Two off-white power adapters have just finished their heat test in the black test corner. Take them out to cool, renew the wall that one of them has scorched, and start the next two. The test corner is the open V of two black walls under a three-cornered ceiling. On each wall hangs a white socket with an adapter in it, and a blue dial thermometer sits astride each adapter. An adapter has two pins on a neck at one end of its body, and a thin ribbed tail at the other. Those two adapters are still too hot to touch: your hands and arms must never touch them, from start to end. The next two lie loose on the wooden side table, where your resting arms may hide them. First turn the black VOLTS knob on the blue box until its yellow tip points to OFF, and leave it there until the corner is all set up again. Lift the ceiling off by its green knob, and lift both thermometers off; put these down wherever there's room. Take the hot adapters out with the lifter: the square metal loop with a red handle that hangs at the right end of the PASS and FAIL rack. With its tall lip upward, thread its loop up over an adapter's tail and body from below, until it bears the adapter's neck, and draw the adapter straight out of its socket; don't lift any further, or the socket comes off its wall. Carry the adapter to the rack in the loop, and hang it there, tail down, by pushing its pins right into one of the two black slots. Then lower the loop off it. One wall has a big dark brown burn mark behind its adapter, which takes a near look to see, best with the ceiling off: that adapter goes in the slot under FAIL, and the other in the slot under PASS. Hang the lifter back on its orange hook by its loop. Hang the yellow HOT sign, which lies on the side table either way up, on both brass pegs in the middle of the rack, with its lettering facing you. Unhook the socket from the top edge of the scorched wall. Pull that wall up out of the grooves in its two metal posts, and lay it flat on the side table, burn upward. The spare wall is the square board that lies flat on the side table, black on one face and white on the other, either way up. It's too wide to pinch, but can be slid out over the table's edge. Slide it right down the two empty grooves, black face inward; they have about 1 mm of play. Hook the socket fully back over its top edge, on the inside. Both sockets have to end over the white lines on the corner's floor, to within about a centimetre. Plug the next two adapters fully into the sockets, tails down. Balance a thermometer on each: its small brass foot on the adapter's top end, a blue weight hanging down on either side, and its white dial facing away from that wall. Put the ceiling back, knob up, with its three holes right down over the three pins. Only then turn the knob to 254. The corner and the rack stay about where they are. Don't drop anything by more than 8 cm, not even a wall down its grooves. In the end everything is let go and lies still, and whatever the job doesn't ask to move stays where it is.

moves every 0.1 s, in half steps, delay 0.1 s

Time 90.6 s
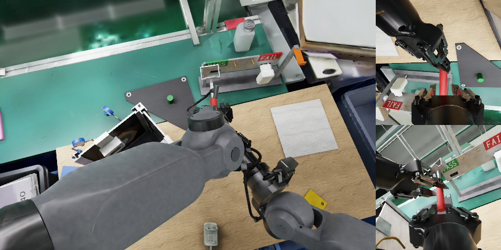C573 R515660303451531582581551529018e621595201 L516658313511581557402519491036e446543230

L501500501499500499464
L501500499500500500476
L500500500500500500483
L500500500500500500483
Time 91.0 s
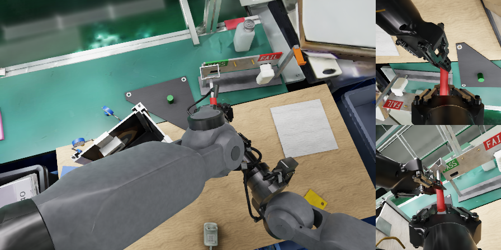C573 R515660303451531582581551529018e621595201 L516658313511581557402519491018e446544230

L499500499500500500483
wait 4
R500502500500500500519
R500502500500500500519
R500502500500500500515
hold
hold
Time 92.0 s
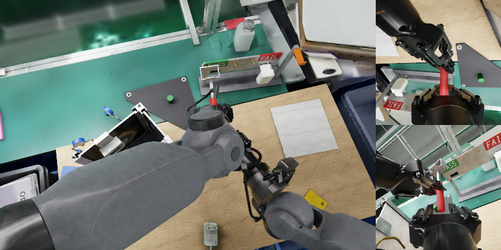C573 R515660303451530582581551529035e621594200 L516658313511581557402519491018e446544230

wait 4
R515492475
R530482449
R528476432499498499500
R514474426497494497500 Le485510508
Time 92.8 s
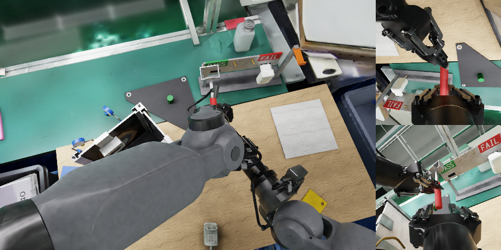C573 R520658298451531582581551529035e625593195 L516658313511581557402519491018e445544230

R492474416494490497500 Le484514509
R478472410492486497500 L499504499
R464470398490482495500
R463468393489482494500
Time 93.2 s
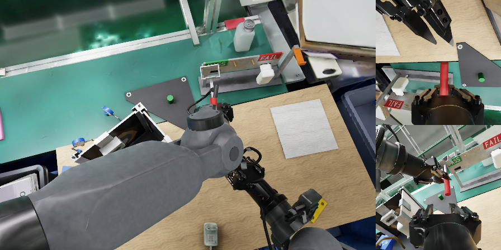C573 R518653281446536576580550533035e631587184 L516658313512581557402520492018e444545231

R458466387488482492500
R459464389490482492500
R452468390490478492500e512486460 Le490510507
R450478391486476491500e507486472 Le488512508
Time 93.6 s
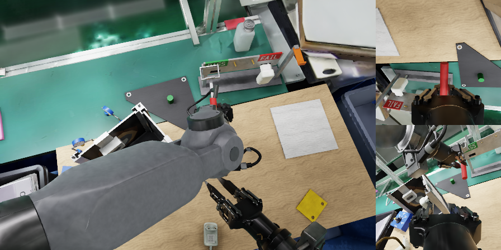C573 R511648258440546565578549539035e634582175 L516658313511581557402519491018e443545231

R443488398483474491500
R437496403484470488500
R435512419482468486500
R435520434482470486500
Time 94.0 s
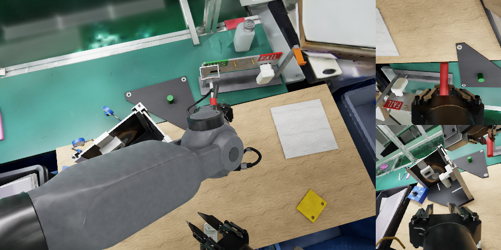C573 R499647237433558545574548547035e632577176 L516658313511581557402520491018e442546232

R440530457482472486500
R441534470482472489500
R454530485485480492500
R466524493489486494500 Le491508505
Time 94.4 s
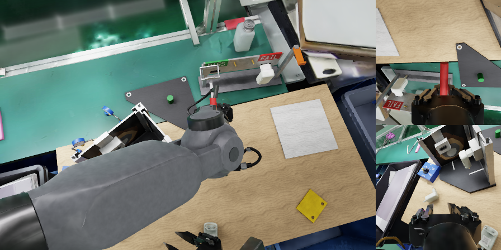C573 R487654227431569523567549555035e622571189 L516658313511581557402520491018e441547231

R483512496494492497500 L476478500502502496490e454500488
R496502501 L450460499500506492490
L425438495501510489490
Re506512500 L413430490501514489490
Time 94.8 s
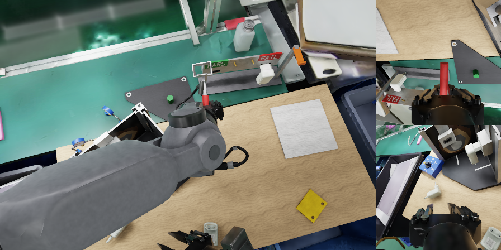C573 R484656227432571517566549557035e618570195 L509653313515581557403522494018e432546228

Re506512500 L445454493500508494490
L486484496
L507500493
L504500496
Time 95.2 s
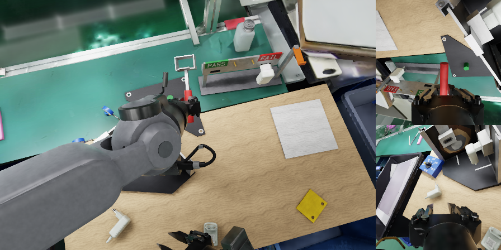C573 R484656227432571517565550557035e618572195 L499645312520580557403526498018e417546220

L503500497
L504500496
L503500497
hold
R499500499 L464474484499510499490
L425448471497518497490
L407442457496522501490
L414452440493530507490
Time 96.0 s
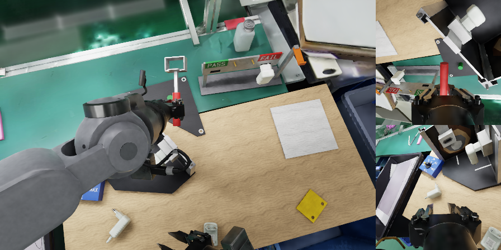C573 R484656227432571517566549557035e619572195 L489640307525581552403525507018e407547212

L432470427489532512490
L441480426489530515490
L456494418489532518490e477494445
L462498422491530519490e562398417
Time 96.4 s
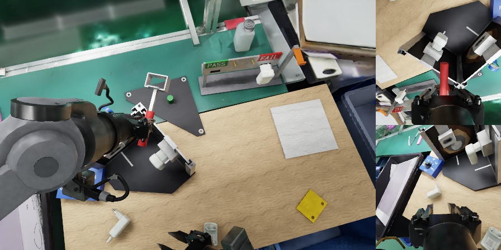C573 R484656227432571517566549557035e619572195 L475635292527588539406516529018e396548198

Re504512502 L460502420490530522490
Re504514502 L442502418489528526490
L436510415486528526490e637408419
L442512418487526525490e592448441
